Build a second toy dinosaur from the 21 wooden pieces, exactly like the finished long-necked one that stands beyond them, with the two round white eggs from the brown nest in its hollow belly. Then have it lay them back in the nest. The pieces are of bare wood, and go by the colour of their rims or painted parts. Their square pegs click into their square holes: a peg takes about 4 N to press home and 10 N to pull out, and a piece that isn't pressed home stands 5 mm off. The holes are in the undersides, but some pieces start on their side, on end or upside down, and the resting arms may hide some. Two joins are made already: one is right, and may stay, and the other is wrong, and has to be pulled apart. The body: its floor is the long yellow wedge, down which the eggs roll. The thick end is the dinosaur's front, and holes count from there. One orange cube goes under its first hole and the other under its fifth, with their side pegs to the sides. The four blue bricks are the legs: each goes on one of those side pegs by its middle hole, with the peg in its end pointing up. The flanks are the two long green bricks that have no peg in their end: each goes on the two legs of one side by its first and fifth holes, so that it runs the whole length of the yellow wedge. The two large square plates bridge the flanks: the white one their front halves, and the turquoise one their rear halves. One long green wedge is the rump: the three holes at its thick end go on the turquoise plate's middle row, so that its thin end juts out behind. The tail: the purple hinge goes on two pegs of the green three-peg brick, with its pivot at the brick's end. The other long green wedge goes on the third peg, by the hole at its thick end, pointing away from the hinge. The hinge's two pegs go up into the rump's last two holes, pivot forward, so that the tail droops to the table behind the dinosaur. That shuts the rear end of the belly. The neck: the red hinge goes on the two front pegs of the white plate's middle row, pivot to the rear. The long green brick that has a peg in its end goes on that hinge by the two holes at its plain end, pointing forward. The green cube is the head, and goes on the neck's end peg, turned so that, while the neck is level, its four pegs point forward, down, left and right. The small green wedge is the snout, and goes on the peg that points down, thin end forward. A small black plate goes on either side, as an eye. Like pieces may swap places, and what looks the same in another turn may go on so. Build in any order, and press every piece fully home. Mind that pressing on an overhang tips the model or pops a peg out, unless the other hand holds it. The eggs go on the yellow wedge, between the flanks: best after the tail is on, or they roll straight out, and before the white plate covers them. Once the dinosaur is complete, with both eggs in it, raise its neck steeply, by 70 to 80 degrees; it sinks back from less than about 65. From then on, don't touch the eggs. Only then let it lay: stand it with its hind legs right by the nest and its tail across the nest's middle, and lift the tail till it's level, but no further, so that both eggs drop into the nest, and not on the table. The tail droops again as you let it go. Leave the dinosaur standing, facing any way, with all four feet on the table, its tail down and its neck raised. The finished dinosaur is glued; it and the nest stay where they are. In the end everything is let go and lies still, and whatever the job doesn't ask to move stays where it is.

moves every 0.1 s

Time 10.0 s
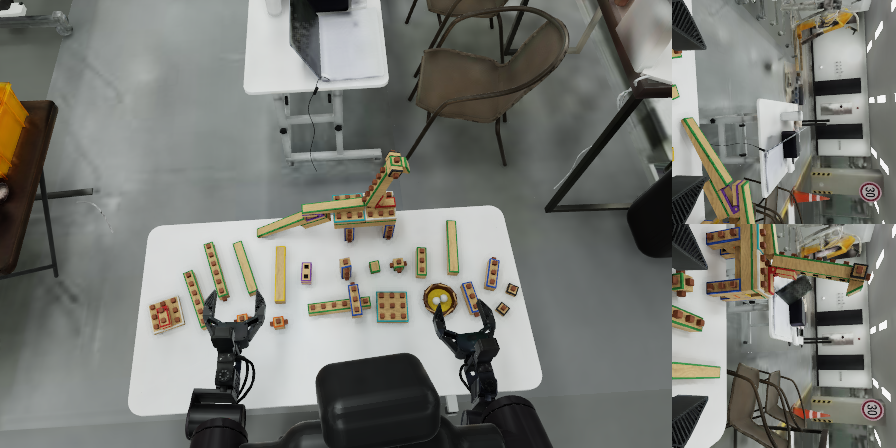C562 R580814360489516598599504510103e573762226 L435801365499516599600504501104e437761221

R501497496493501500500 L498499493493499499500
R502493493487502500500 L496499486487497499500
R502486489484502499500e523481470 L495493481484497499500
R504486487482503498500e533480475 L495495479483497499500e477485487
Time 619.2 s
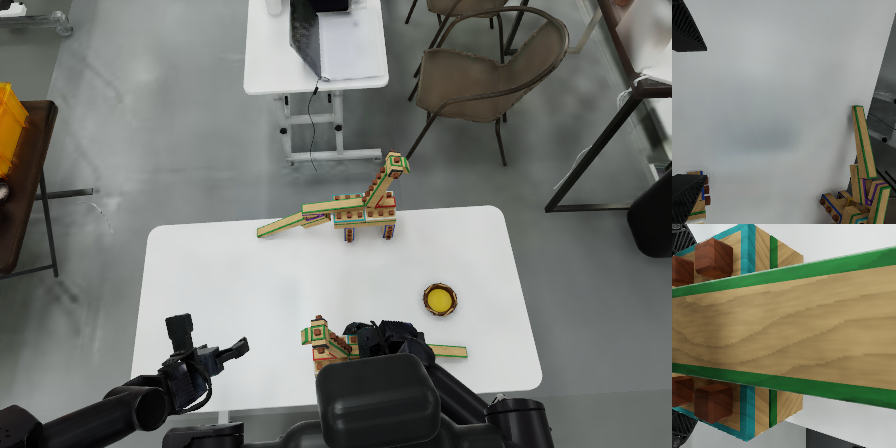C562 R503841324449586497507500400095e588766264 L432807328522583551595470508102e380690251

R498490504501500501490
R502490508
R505491513
R510493519
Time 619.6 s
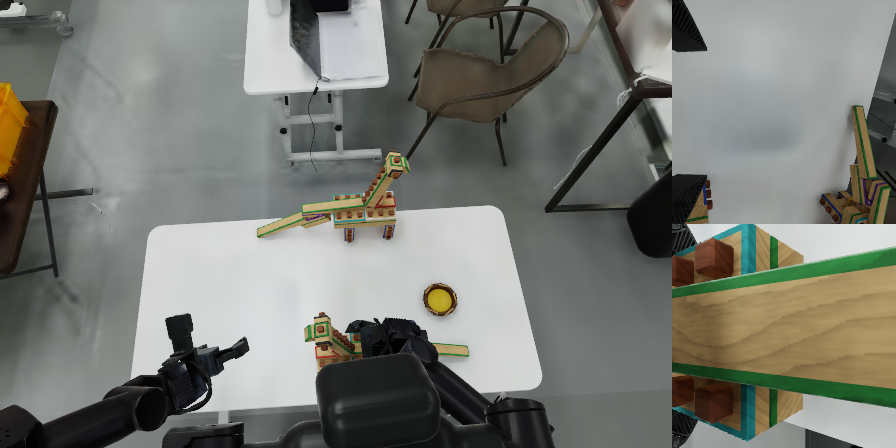C562 R506840326449586496507500400095e589766265 L432807328522583551595470508102e380690251

R513494523
R518494528
R522494532
R514494524
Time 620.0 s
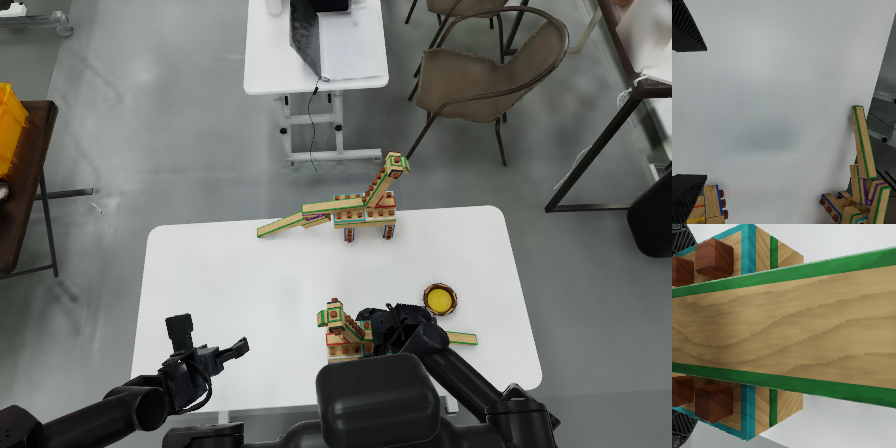C562 R513840335449586496507500400095e592764269 L432807328522583551595470508102e380690251

R514494525
R516494526
R516494525
R517493527
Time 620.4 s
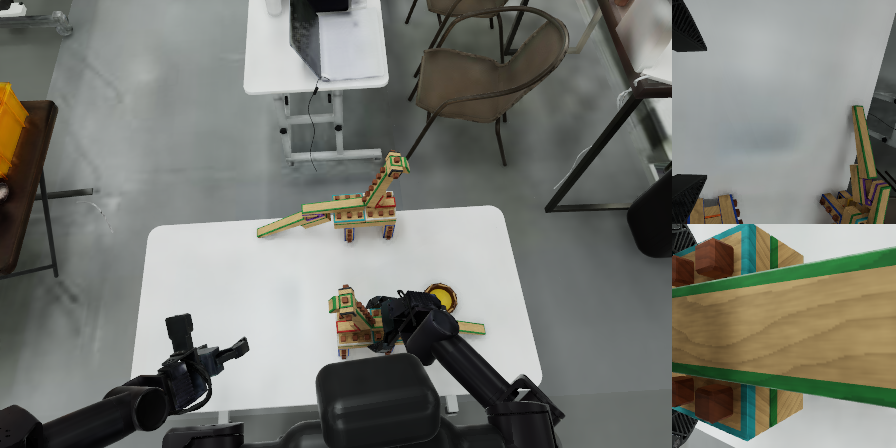C562 R520840342449586496507500400095e593763274 L432807328522583551595470508102e380690251

R516493526
R515494524
R516493527
R516493528
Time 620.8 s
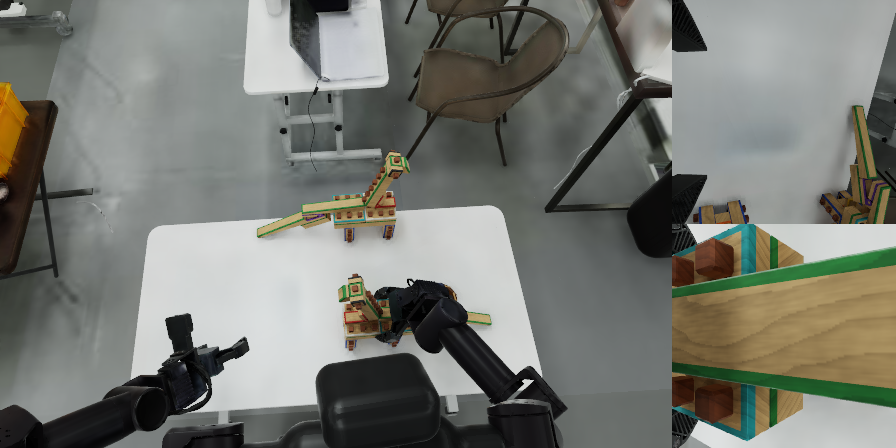C562 R526840350449586496507499400095e595761278 L432807328522583551595470508102e380690251

R515493525
R516492527
R516493527
R515493525
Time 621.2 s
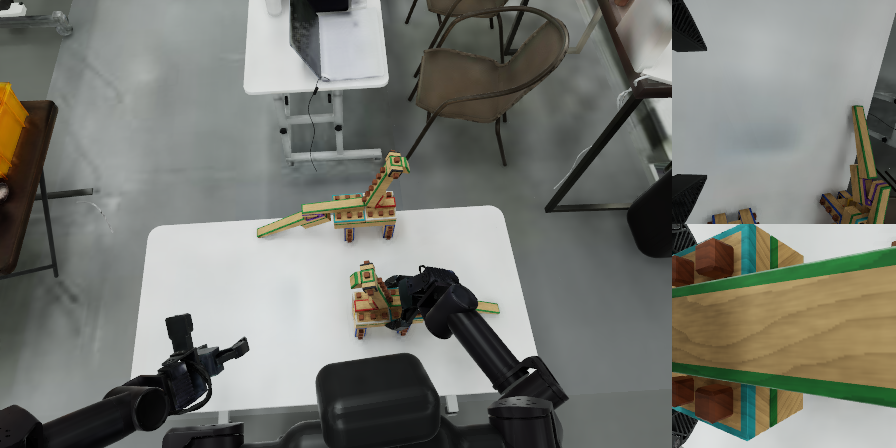C562 R532840357449586496507499400095e595759283 L432807328522583551595470508102e380690251

R515492526
R512493523
R511493522
R509491519
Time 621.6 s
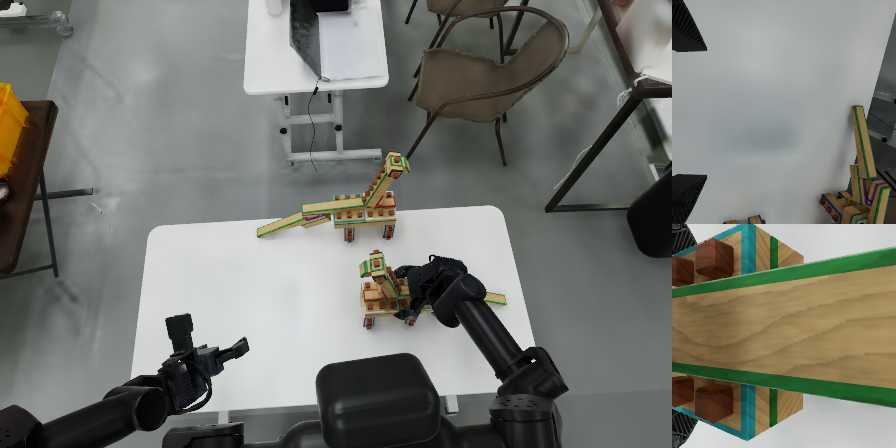C562 R539840365450586496507500400095e595756289 L432807328522583551595470508102e380690251

R508491517
R507492515
R507493512
R505495508
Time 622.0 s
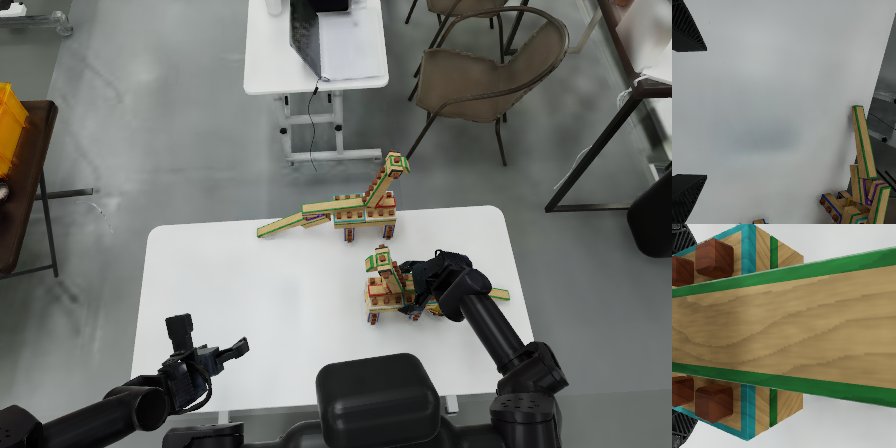C562 R542840367449586496507500400095e596755291 L432807328522583551595470508102e380690251

R506496506
R504495506
R503497506
R502500505500500500490
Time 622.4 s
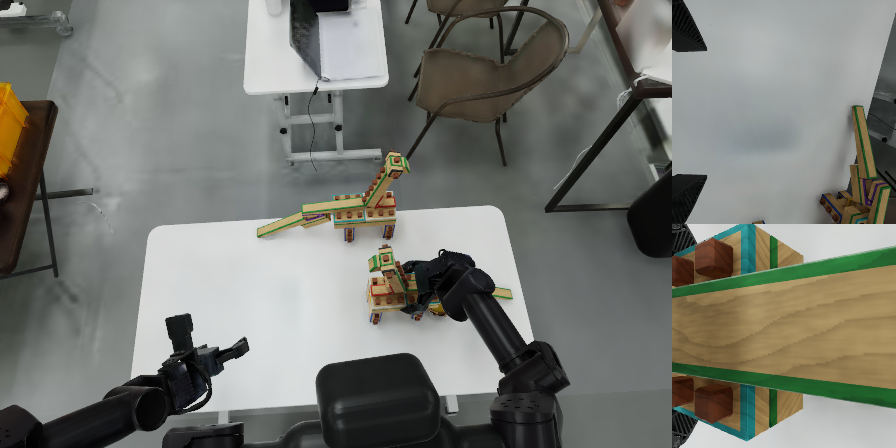C562 R544841368449586496507500400095e596755291 L432807328522583551595470508102e380690251

R502502504
R502501503
R502501502
R502501502
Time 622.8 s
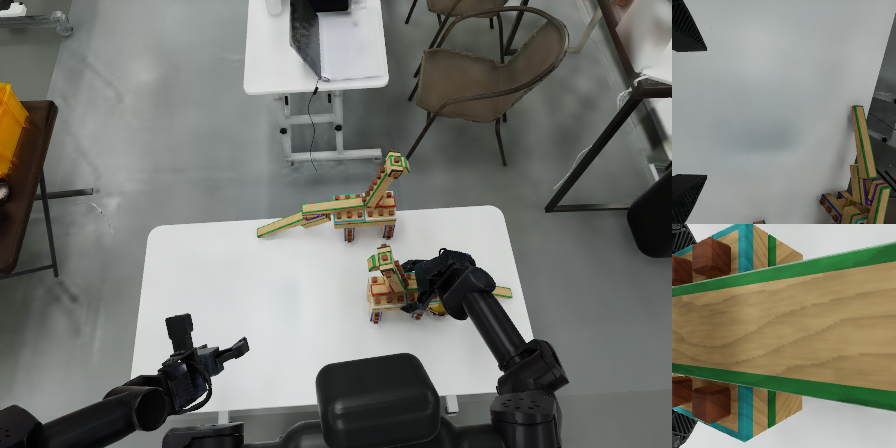C562 R544841368448586496508500400095e596754292 L432807328522583551595470508102e380690251

R502501502
R502501502
R502501502
R502501502
R502501502
R501501501 L515504500502504503500
R501500500500500500490 L529509500505508505500
R500500500 L535508499505508503500
R500500500500500500514 L534509498504508504500
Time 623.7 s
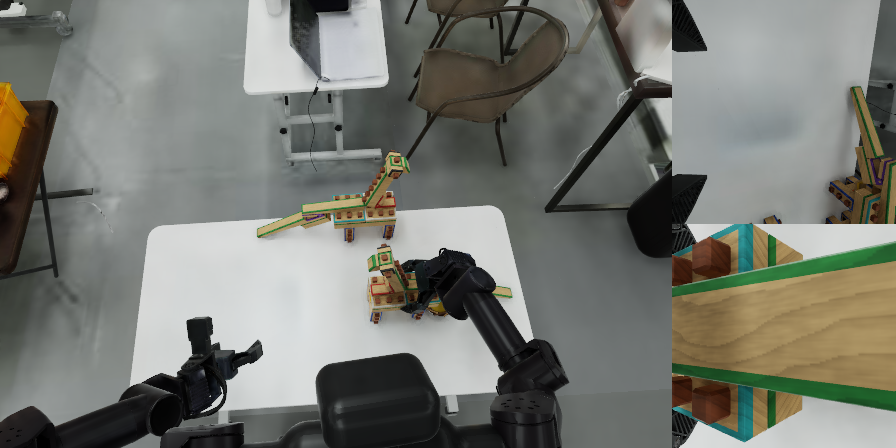C562 R544841368448586496508500400095e596754292 L441810328520582554597478497102e380700252

R500500500500500500509 L536509498505509505500
R500500500500500500508 L541509499506510504500
R500500500500500500505 L540509499505510505500
L539510499505509505500
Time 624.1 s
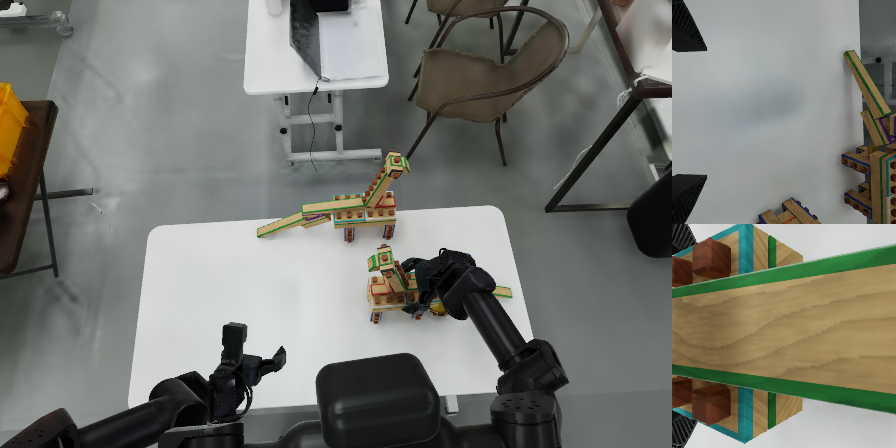C562 R544841368448586496508500400103e596754292 L455815328521580557598488482102e382714253

L539509501506509504500
R507490500 L539510500505510505500
R513480501 L539509500505510505500
R516474502 L539508501506509505500
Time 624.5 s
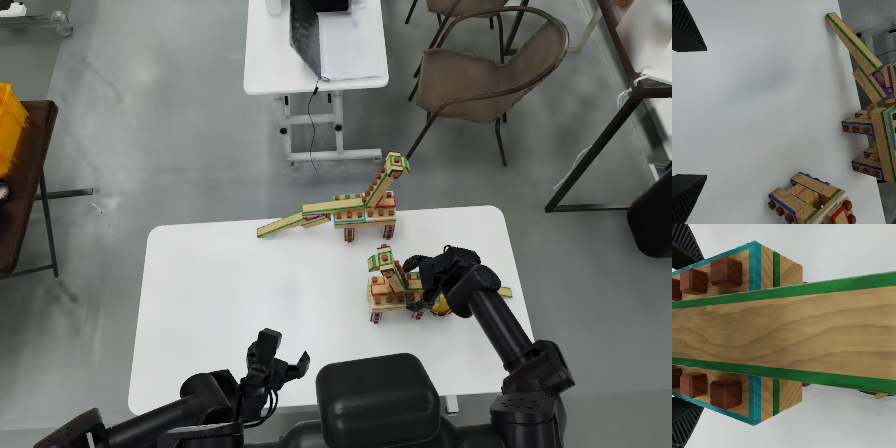C562 R547836369448586496508500400103e599753291 L469819328522577560594499467102e388729254

R517473501 L538509500506509505500
R518471500 L540509500506510505500
R519471501 L539509500506510505500
R523476501500500498460 L539508500505510505500
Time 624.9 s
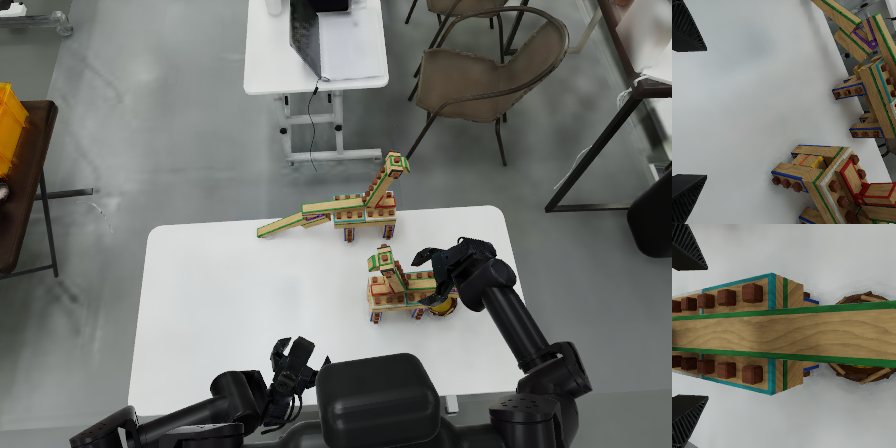C562 R553825369448585496508500400103e604751289 L482823328524574563589509456102e395740257

R528481501500500496460 L539508500505510506500e526530505
R531483501500500496460 L539508502506509506500e528529505
R533488502500500495474 L540509499505509505500
R535492503501500493490 L539509498506510505500
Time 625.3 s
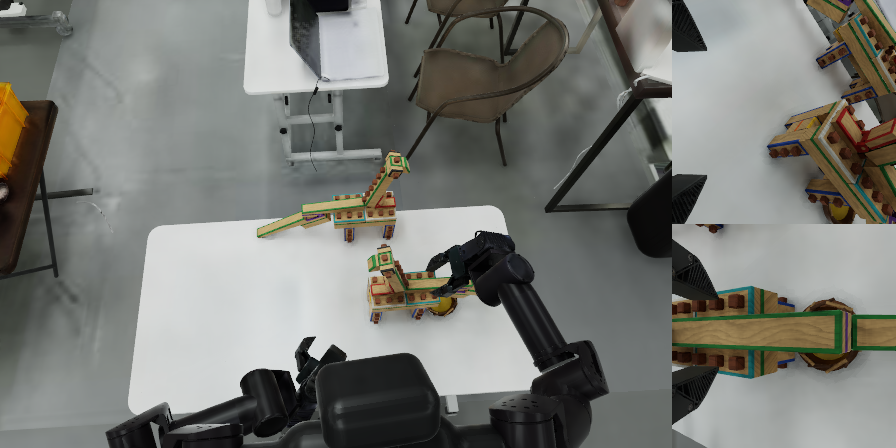C562 R565819370453588496508499400061e610747289 L496827328525572564581521445102e405751259

R535493503501500493500 L539508500506510505500
R534498502501500493500 L539509499505510506500
R535503503501500493500 L540508500506510506500
R534507502500500493500 L539507501506510505500
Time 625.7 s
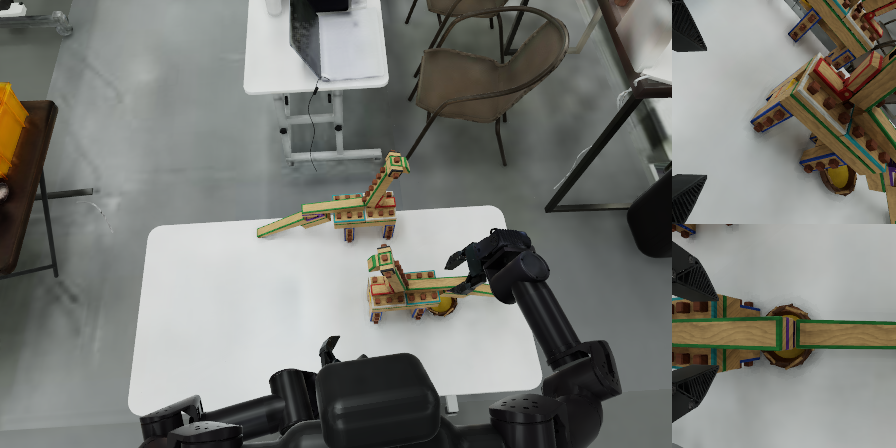C562 R580819371463593497508500400059e615744289 L513831328528569567568534436102e418758266

R534510502500501493500 L539508499506511505500
R532513502500500494500e508490504 L539508500506511506500
R530513501500500495500e507490505 L536508500505509506500
R521507501500500496500 L525503501504506503500e521507505
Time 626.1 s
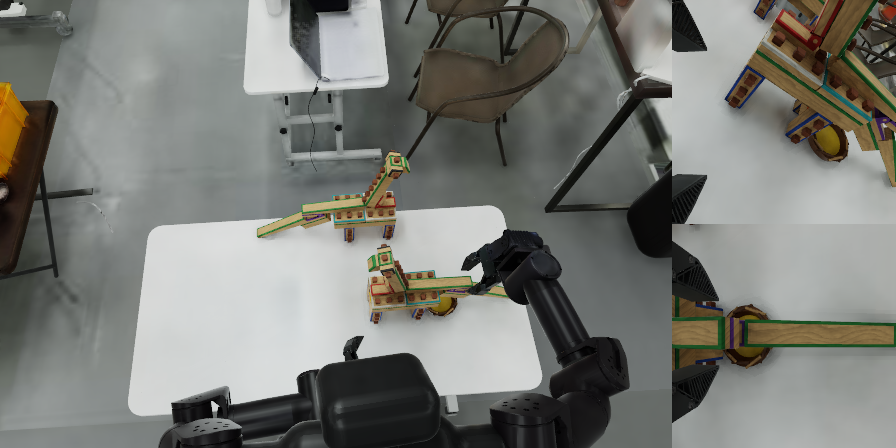C562 R591824372470595498508500400059e617741290 L525835328531567568557544430102e428762271

R515507501500500496500 L520503500503505502500e516505503
R514508502500500497500 L518505499502505503500
R513508501500500497500 L519504499502505503500
R510506501 L515501502503504502500
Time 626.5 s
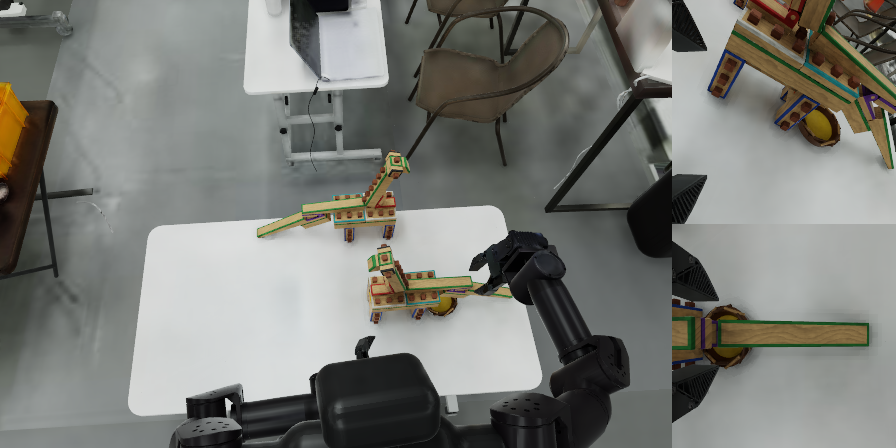C562 R598827373474597498508500400059e617740291 L532837328533566568550549428102e435764273

R507505501 L512501500502503502500
R507504501500500498500 L510501500502502501500
R505504501 L510500501502502501500
R504504501 L509501501501503501500
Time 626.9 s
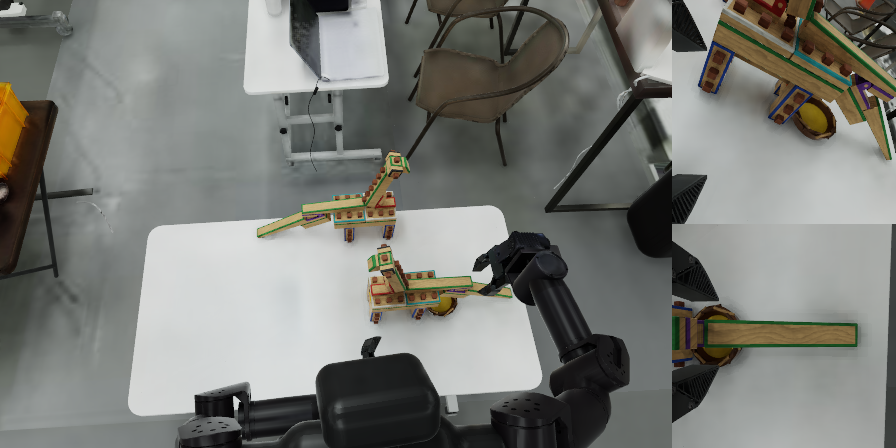C562 R601829373476597498508500400059e617740291 L536838328534565568546552428102e438764274

R505504500500500499500e502495503 L509500501501503501500
R504503501e503495503 L508500501
R504501500 L506500500
L503499501
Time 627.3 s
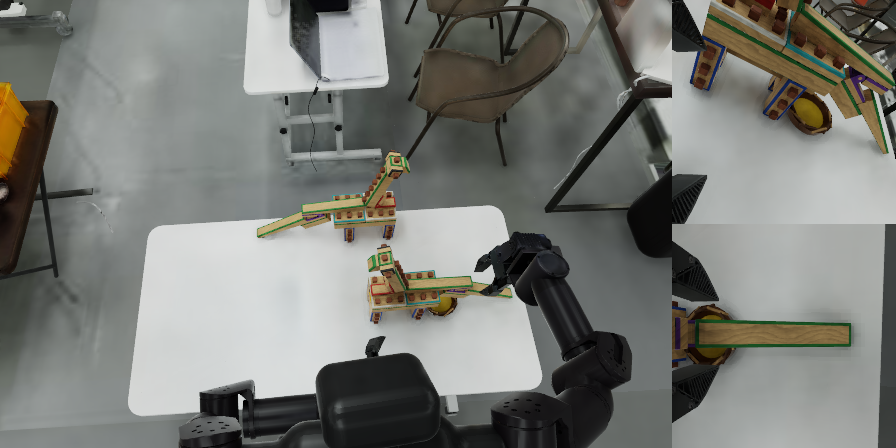C562 R603830373477597498507500400059e617739292 L538838328535565568544552427102e440764275

hold
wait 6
R497512500
R495521500500500499500
R493524498
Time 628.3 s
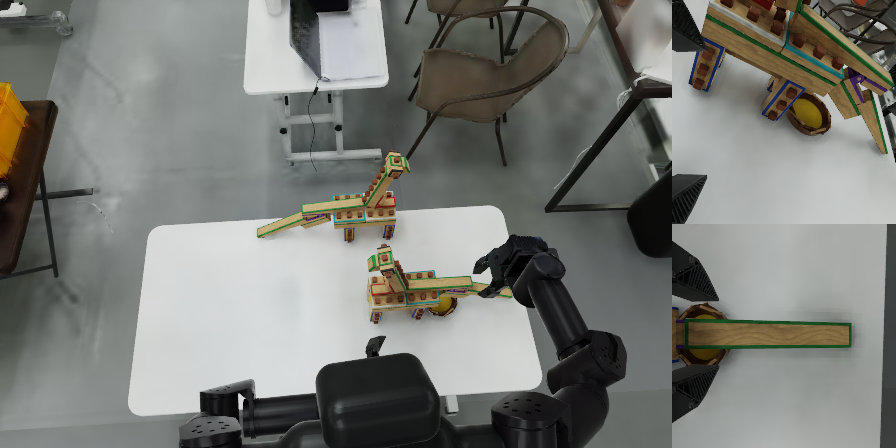C562 R602835373478598499507500400059e615740293 L538838328535565568544553427102e440764275

R494518499
R496513500
R497511500
R497510500
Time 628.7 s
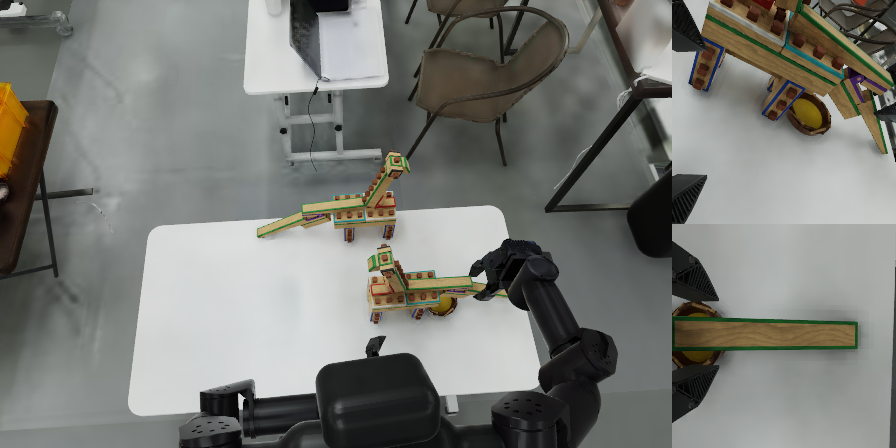C562 R601839373478597499507500400059e613741295 L538838328535565568544553427102e440764275

R497509499
R497508500
R497508500
R498508500
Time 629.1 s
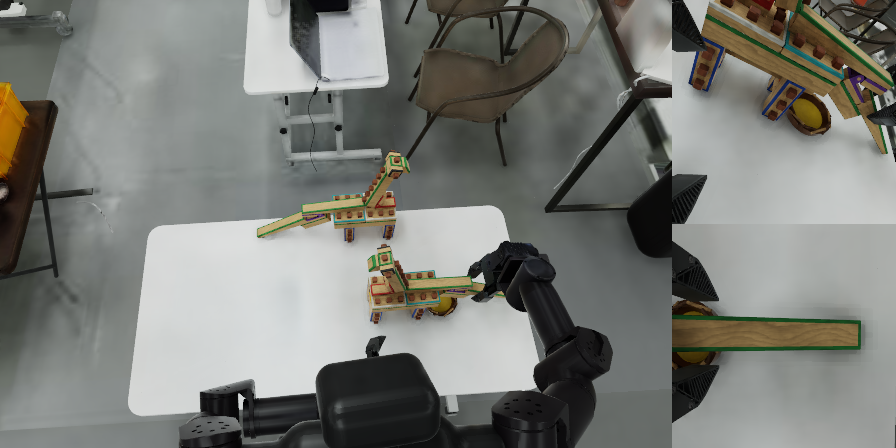C562 R600843373478597498507500400059e611742296 L538838328535565568544553427102e440764275

R498506500
R499503500500500499460
R499501500500500499460
R499501499500500500460
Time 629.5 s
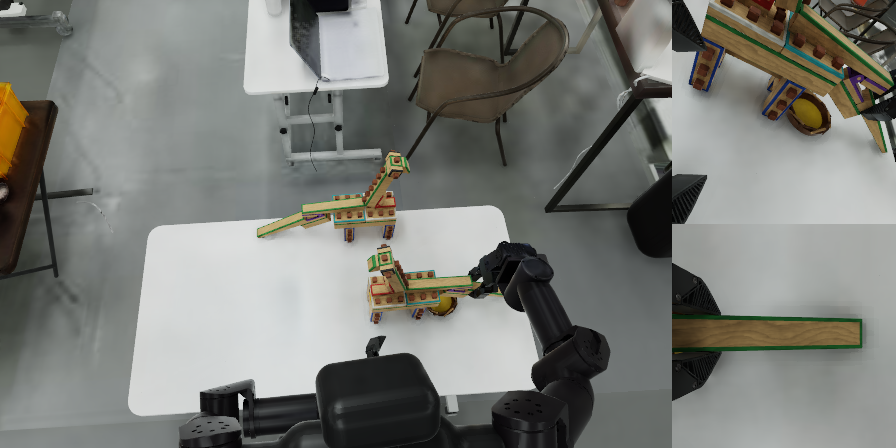C562 R599844373478598499507500400032e610742297 L538838328535565568544553427102e440764275

R500502498500500500468
R500502498500500500470
R500502498499500500470
R500502498499500500470
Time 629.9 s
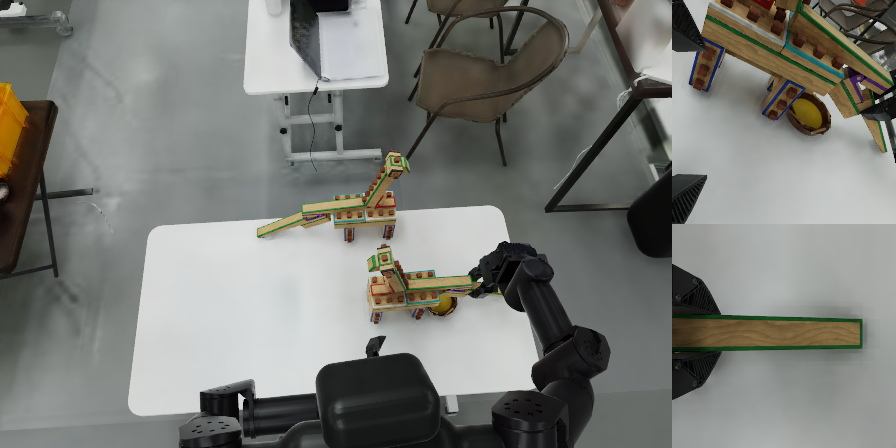C562 R599844373478598499508500400031e610742297 L538838328535565568544553427102e440764275

R500502498
R500502498
R500502498
R500502498
R500501498
R500501498
R500501498
R500502498
R500502498
R500501499
R500501499
R500501498
R500501498
R500501499
R500501499
R500501499
R500501499
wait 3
R502498500500500495490
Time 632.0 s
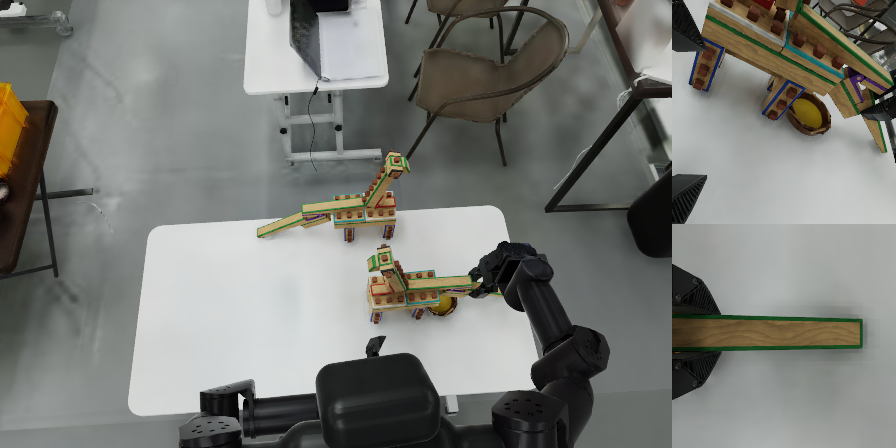C562 R600844373480598498508500400031e610742296 L538838328535565568544553427102e440764275

R505494500500500491490
R505492500501500490490
R505492500501500489490
R505492500501500489490
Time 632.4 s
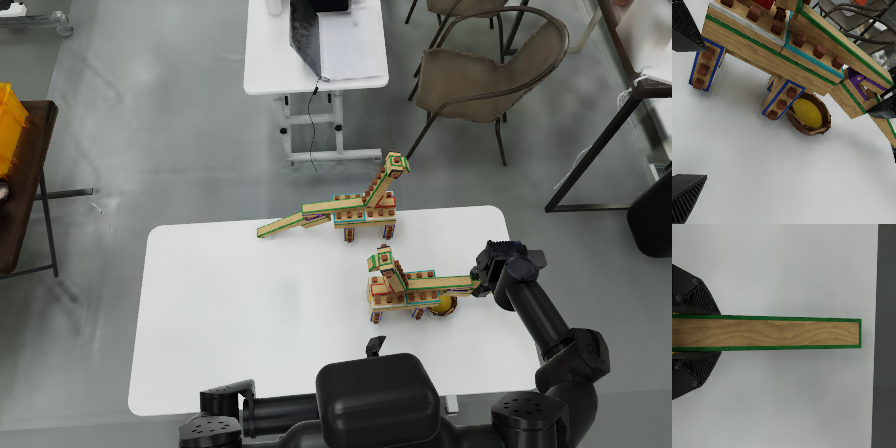C562 R601841373492600499507499400031e611743294 L538838328535565568544553427102e440764275

R505492501501499490490
R504491501501499490490
R504491500501500489490
R503491500501500489490
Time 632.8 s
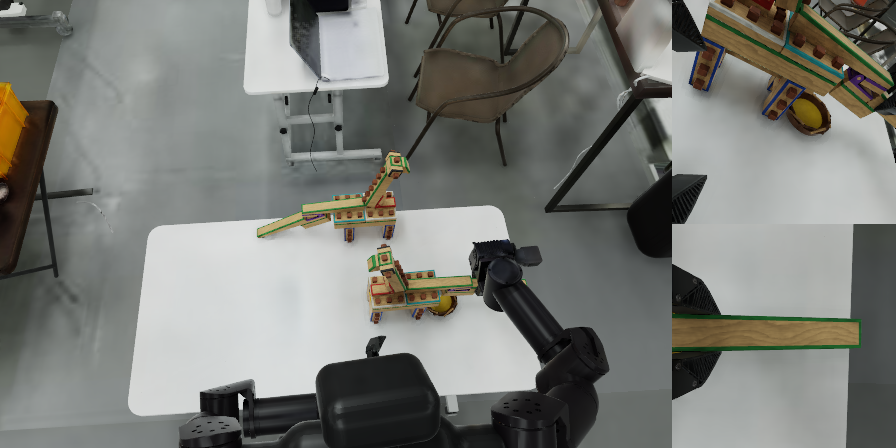C562 R603838373510600501508500400031e611743294 L538838328535565568544553427102e440764275

R503491500500500489490
R503491501500500489490
R502491501501500489490
R501494501501500494490
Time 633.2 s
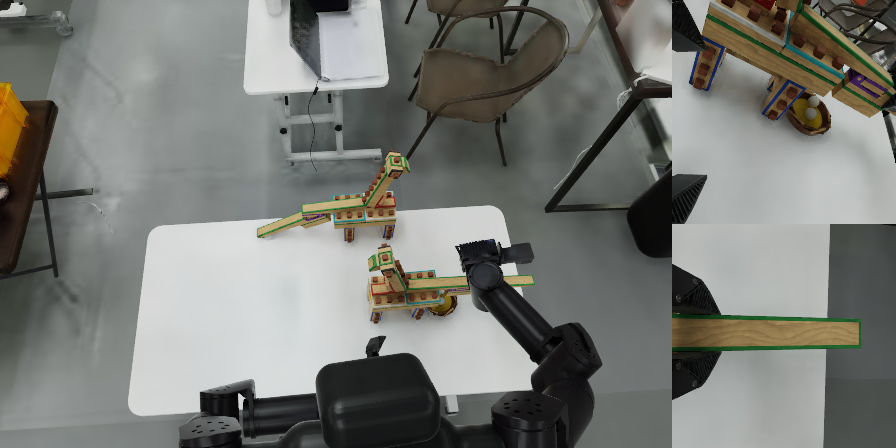C562 R604835373524597501507500400031e609744295 L538838328535565568544553427102e440764275

R500498501e502496503
Re503496503
R500498501
hold
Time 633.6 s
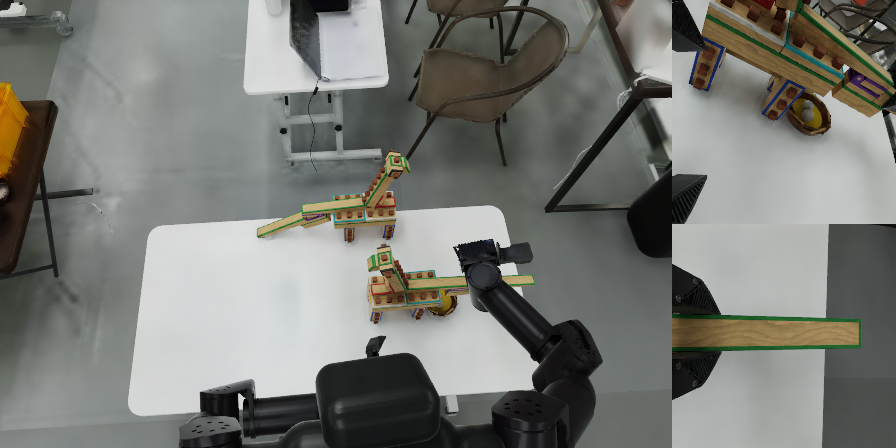C562 R604834373525597501507499400031e609743295 L538838328535565568544553427102e440764275

hold
hold
hold
hold
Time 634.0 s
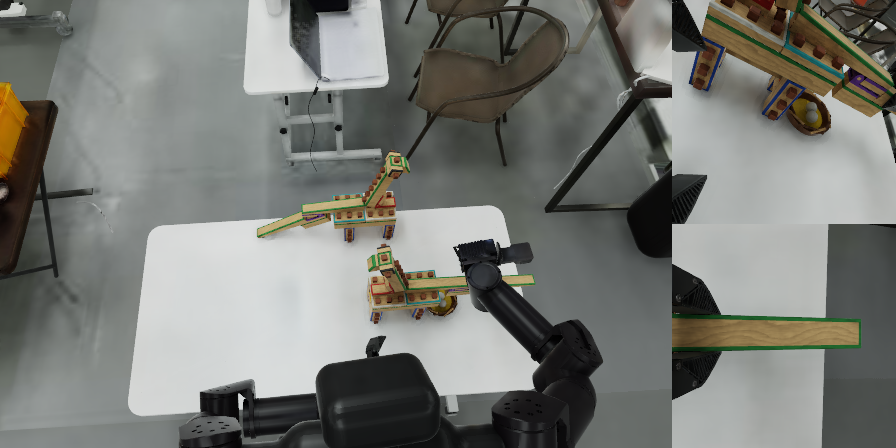C562 R604834373525597501507500400031e610743295 L538838328535565568544553427102e440764275

hold
hold
hold
hold
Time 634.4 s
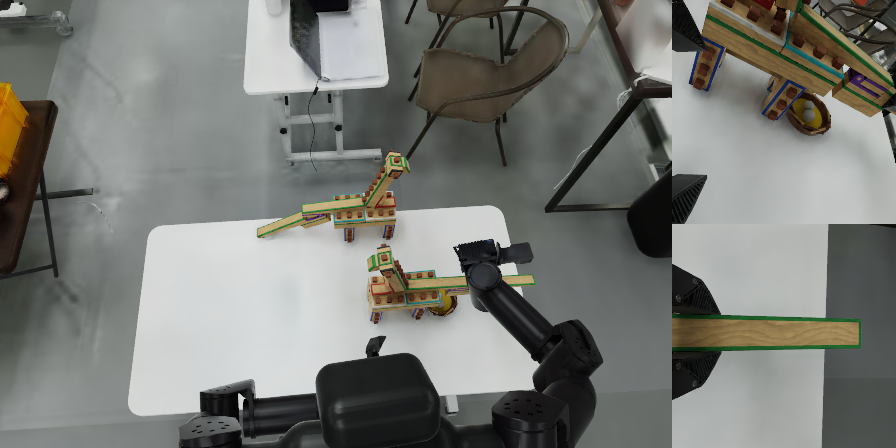C562 R604834373525597501507500400031e610743295 L538838328535565568544553427102e440764275

hold
hold
hold
hold
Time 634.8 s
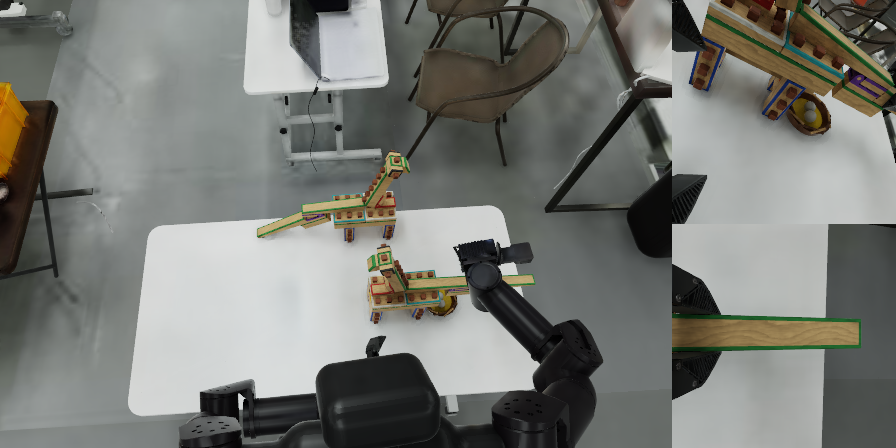C562 R604834373525597501507500400031e610743295 L538838328535565568544553427102e440764275

hold
hold
hold
hold
R499505500500500506490
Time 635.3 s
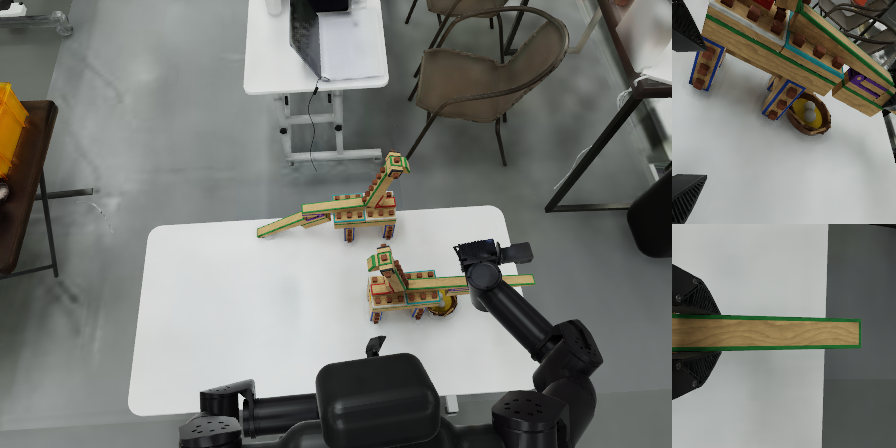C562 R604834373523597502508500400031e610743295 L538838328535565568544553427102e440764275

R497510500499500512490
R499512498499500514490
R499512498499500514490
R498511498499501513490
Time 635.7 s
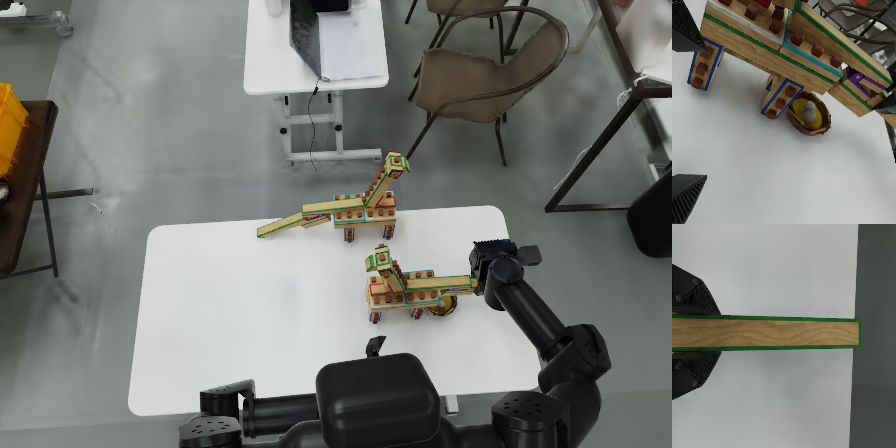C562 R602838374506600500508500400031e612742294 L538838328535565568544553427102e440764275

R499510498499501511490
R499508498499500510490
R498508499499501509490
R498507500500501509490
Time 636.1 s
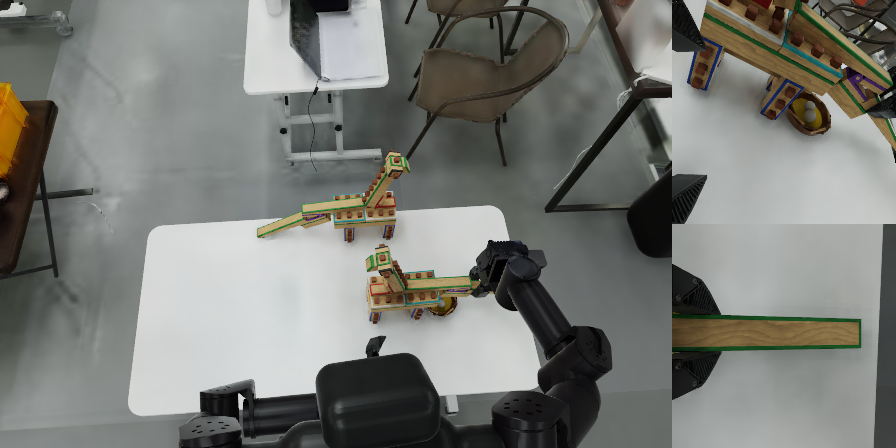C562 R601841373491600498508499400031e612742295 L538838328535565568544553427102e440764275

R498507500500501509490
R500505500500501506490
R501502500
R502501500
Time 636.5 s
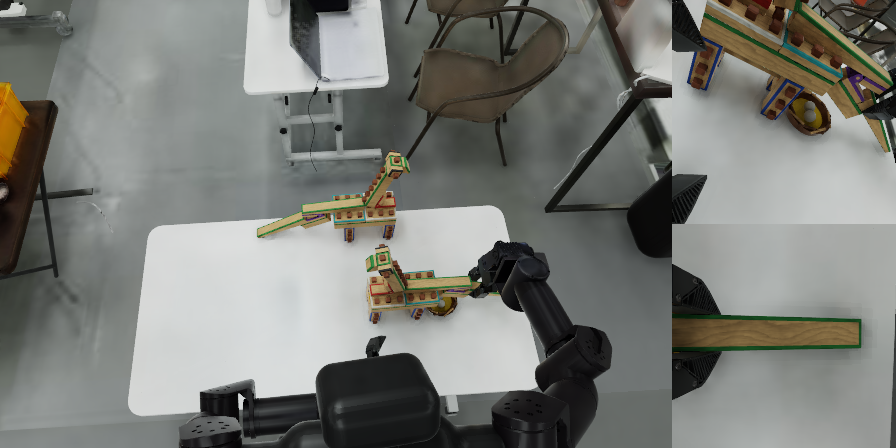C562 R600843373482598498508500400031e611742296 L538838328535565568544553427102e440764275

R502501500
hold
hold
R502501500
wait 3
R501500500500500499517
R501500500500500499517
R501500499500500500515
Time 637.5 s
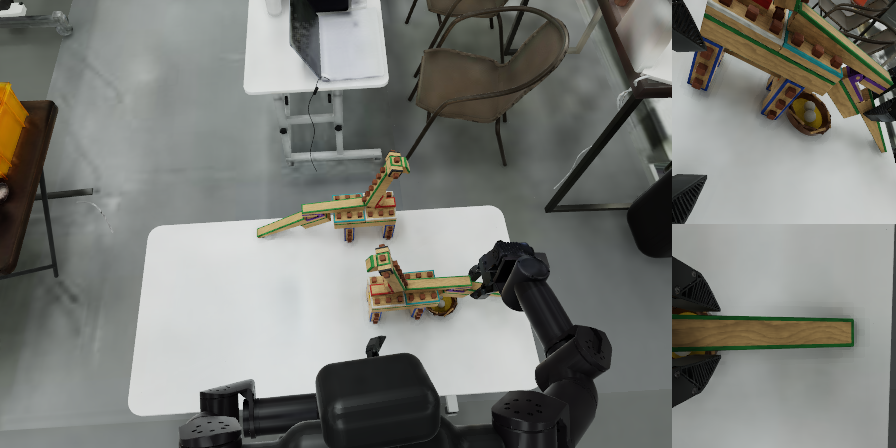C562 R600843373483598499507500400043e611742296 L538838328535565568544553427102e440764275

R499500499500499500507
R499501499
R498501498
R498501498
R498501498
R501486498
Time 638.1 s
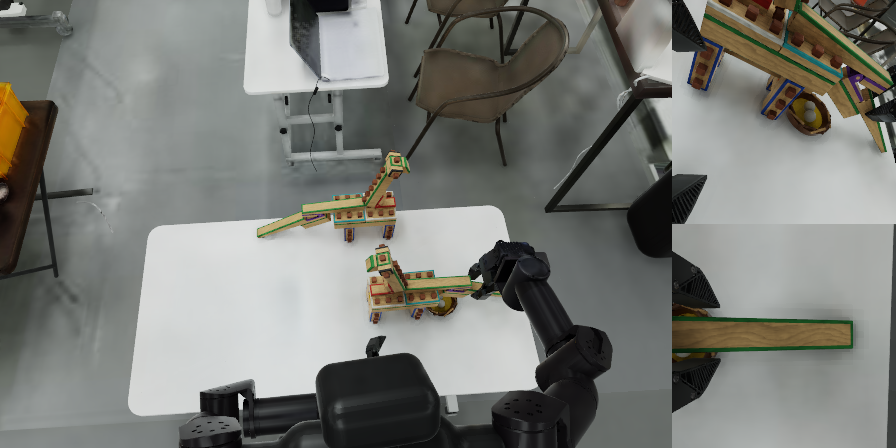C562 R600842373483598499507500400047e612741296 L538838328535565568544553427102e440764275

R503471498
R513466500
R520469499
R522483498
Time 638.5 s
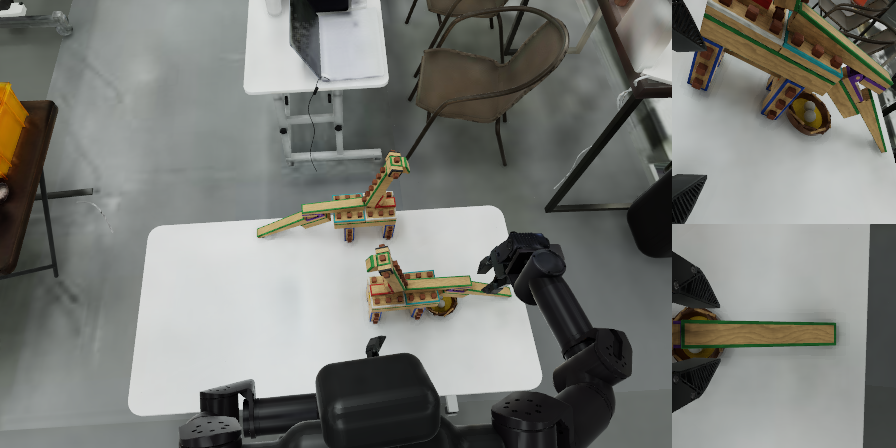C562 R606830374483599499508500400047e618737293 L538838328535565568544553427102e440764275

R517496499
R512503498
R509502499
R507502499
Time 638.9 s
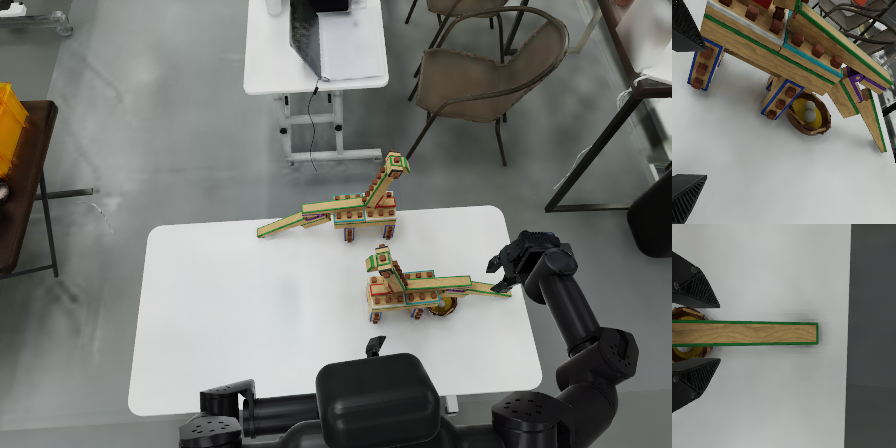C562 R611830374483599499507500400047e619736294 L538838328535565568544553427102e440764275

R506502499
R505502499
R505502499
R504502499
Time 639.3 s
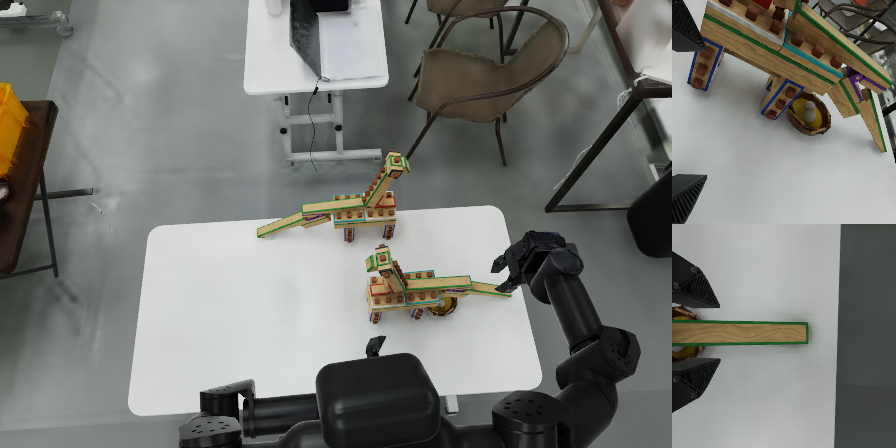C562 R615830374483599499507500400047e619735294 L538838328535565568544553427102e440764275

R501502499
R498501499
R497501499
R497501499
R497501499
R497502498
R497502498
R498501499
R498501499
R498501499
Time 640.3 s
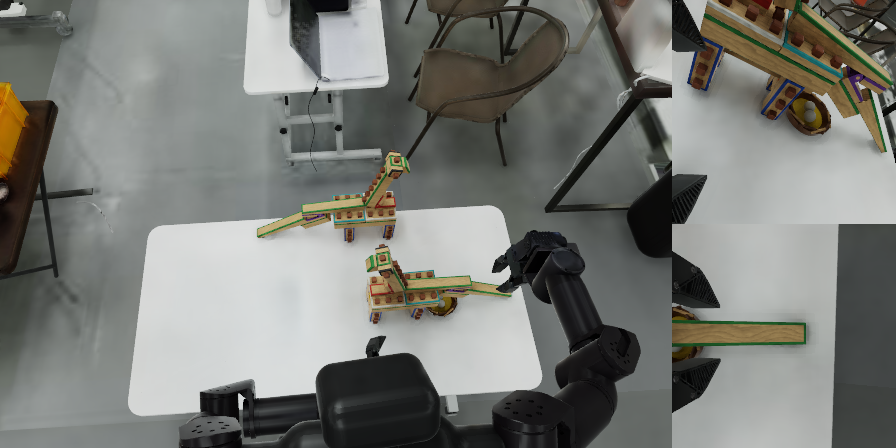C562 R615830374483599499508500400047e618735295 L538838328535565568544553427102e440764275

R498501499
R498501499
hold
hold
hold
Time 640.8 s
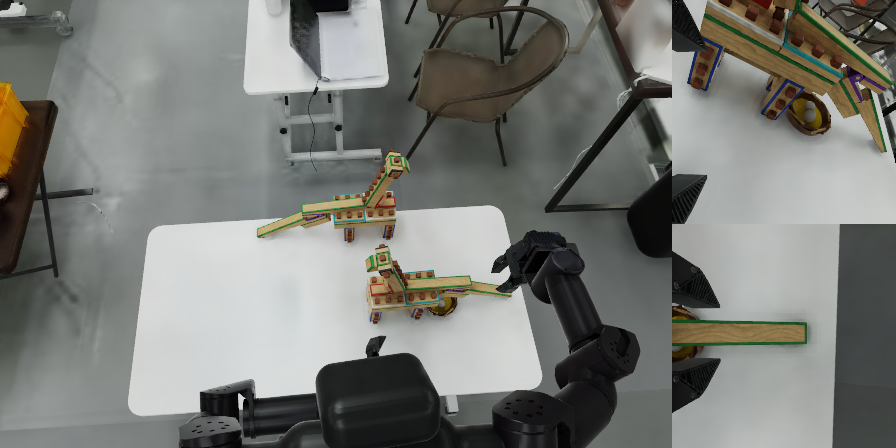C562 R615831374483599499508500400047e618735295 L538838328535565568544553427102e440764275

hold
hold
hold
hold
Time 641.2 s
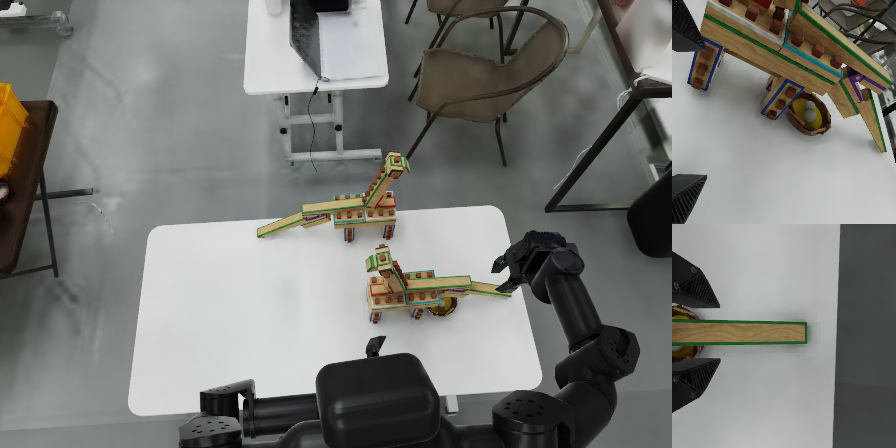C562 R615831374483599499508500400047e618735295 L538838328535565568544553427102e440764275

hold
hold
hold
hold
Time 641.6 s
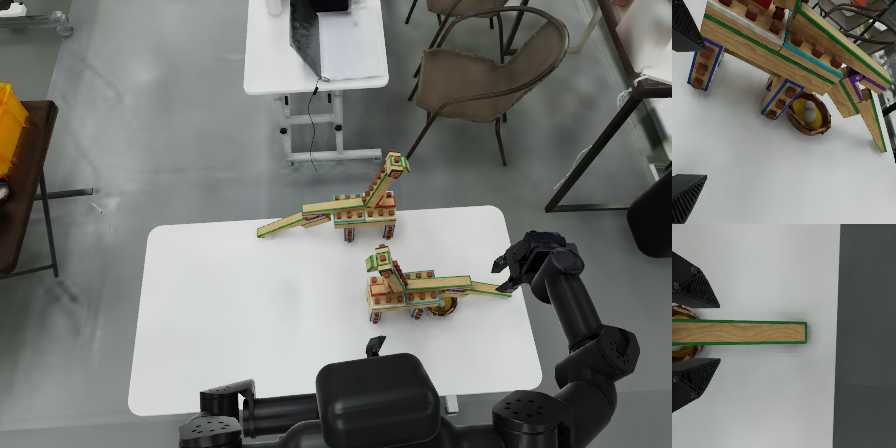C562 R615831374483599499508500400047e618735295 L538838328535565568544553427102e440764275

done
